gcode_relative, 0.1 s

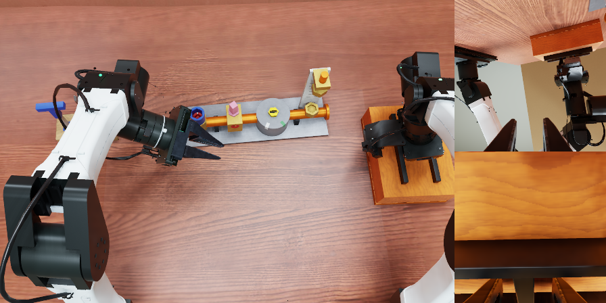R 340 -340 80, 2 -35 -94, 100 0 2, 34. L 307 72 181, -17 -87 -46, 94 -28 18, 18. Camera 37 41 896, 35 1 -94, -3 -100 -2

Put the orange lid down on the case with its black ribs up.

T1 G91 G1 X0.9 Y1.7 Z3.4
T2 G91 G1 X0.0 Y0.0 Z0.0 A0.0 B0.0 C0.0 S19.5
